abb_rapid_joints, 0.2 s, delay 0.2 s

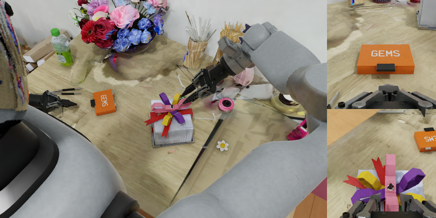R joints 27 71 -88 58 58 19 -80, 473 -8 186, -45 53 -72, 77 64 -1, 28. L joints 127 -32 -53 -90 -45 -18 43, 324 400 41, 65 -60 -47, -68 -74 0, 0. Camera -14 -225 848, 50 31 -81, 52 -85 0
T_ROB_R: MoveAbsJ [27.1,70.9,-88.4,57.7,58.5,19.0,-79.7], vmax, fine, tool0;
T_ROB_R: g_MoveTo 27.7;
T_ROB_L: MoveAbsJ [126.8,-32.0,-53.3,-90.5,-44.5,-18.4,42.9], vmax, fine, tool0;
T_ROB_L: g_MoveTo 0.0;

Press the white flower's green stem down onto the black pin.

T_ROB_R: MoveAbsJ [34.1,59.7,-91.1,71.0,53.2,14.3,-72.2], vmax, fine, tool0;
T_ROB_R: g_MoveTo 28.0;
